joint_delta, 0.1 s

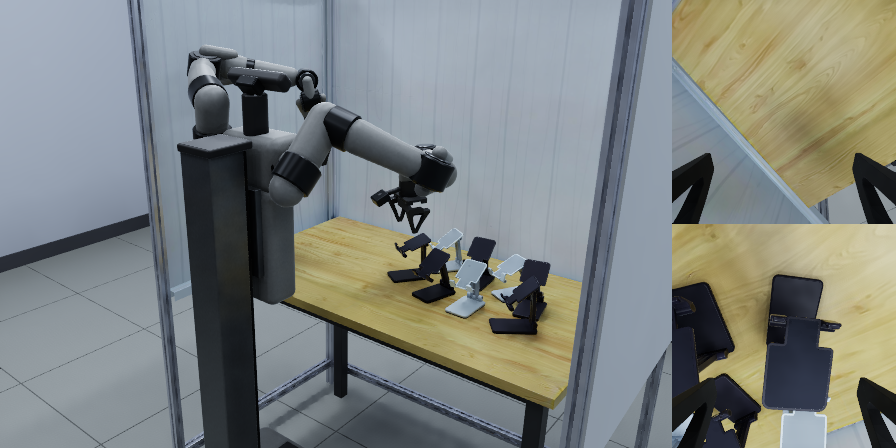R joints -46 58 -48 -115 -27 -21 -82, 424 -138 177, 4 4 -100, 45 89 5, 89. L joints -100 53 -82 -107 102 69 12, 391 159 333, 26 1 -97, -64 -75 -17, 90. Camera -1053 -1133 821, 71 61 -34, 65 -76 0

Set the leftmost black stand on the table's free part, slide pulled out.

R403456423555483574509500 L500500500500500500500499
